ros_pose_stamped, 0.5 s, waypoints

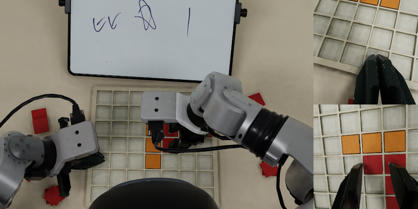R 287 -47 21, -8 39 -92, 99 -9 -12, 34. L 260 79 14, 14 -70 -70, -98 -18 -1, 2. Camera -4 7 864, 39 -3 -92, -4 -100 2
right_pose: {position: {x: 0.2869, y: -0.0466, z: 0.0213}, orientation: {x: -0.731, y: -0.652, z: -0.103, w: 0.175}}
right_gripper: {position: 0.0336}
left_pose: {position: {x: 0.2601, y: 0.0787, z: 0.0143}, orientation: {x: 0.709, y: -0.591, z: 0.299, w: 0.244}}
left_gripper: {position: 0.0023}

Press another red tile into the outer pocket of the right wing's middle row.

right_pose: {position: {x: 0.2861, y: -0.0474, z: 0.0301}, orientation: {x: -0.731, y: -0.651, z: -0.098, w: 0.179}}
right_gripper: {position: 0.0333}
left_pose: {position: {x: 0.2570, y: 0.0786, z: 0.0114}, orientation: {x: 0.713, y: -0.589, z: 0.291, w: 0.248}}
